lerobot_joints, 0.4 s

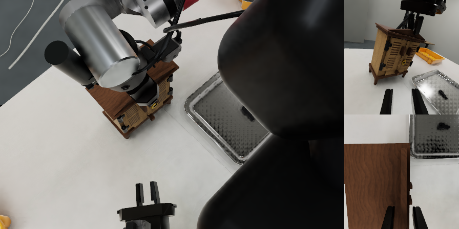R joints -116 -27 82 -77 -92 92 82, 356 -3 259, -1 -24 -97, -100 6 0, 22. L joints -34 71 -98 -113 -105 69 -66, 204 143 184, 79 -60 12, -60 -72 35, 23. Camera 106 162 884, 24 -24 -94, -71 -71 0
{"right_j1.pos": -116.4, "right_j2.pos": -27.2, "right_j3.pos": 81.9, "right_j4.pos": -77.3, "right_j5.pos": -92.2, "right_j6.pos": 91.7, "right_j7.pos": 81.5, "right_grip.pos": 52, "left_j1.pos": -33.8, "left_j2.pos": 70.8, "left_j3.pos": -98.1, "left_j4.pos": -113.0, "left_j5.pos": -105.5, "left_j6.pos": 68.8, "left_j7.pos": -65.7, "left_grip.pos": 55}

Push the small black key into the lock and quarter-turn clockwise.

{"right_j1.pos": -112.3, "right_j2.pos": -41.1, "right_j3.pos": 79.5, "right_j4.pos": -89.6, "right_j5.pos": -100.9, "right_j6.pos": 94.9, "right_j7.pos": 94.4, "right_grip.pos": 79, "left_j1.pos": -33.8, "left_j2.pos": 70.8, "left_j3.pos": -98.1, "left_j4.pos": -113.0, "left_j5.pos": -105.5, "left_j6.pos": 68.8, "left_j7.pos": -65.7, "left_grip.pos": 54}
